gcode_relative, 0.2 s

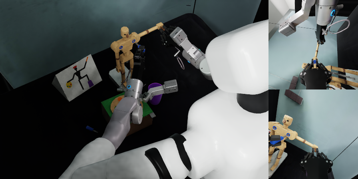R 567 -126 253, 99 15 -1, 13 -83 54, 9. L 509 0 252, 78 -60 20, 5 -26 -97, 12. Camera -246 435 1118, 55 -29 -79, -46 -89 1

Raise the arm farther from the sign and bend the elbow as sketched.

T1 G91 G1 X0.5 Y0.0 Z-0.3 A0.0 B0.0 C0.0 S6.8
T2 G91 G1 X0.0 Y0.0 Z0.0 A0.0 B0.0 C0.0 S0.5
